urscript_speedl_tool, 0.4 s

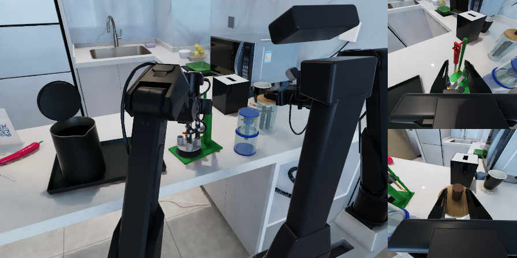R 301 367 933, -63 18 76, 77 -1 64, 40. L 11 354 809, 15 31 94, 99 2 -16, 37. Camera 533, 0 49 87, 100 0 0

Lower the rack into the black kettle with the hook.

speedl(in_tool([0.019, -0.005, -0.060, 0.00, 0.00, 0.00]), a=5) # right
rq_move(150) # right
speedl(in_tool([0.000, 0.000, 0.000, 0.00, 0.00, 0.00]), a=5) # left
rq_move(165) # left
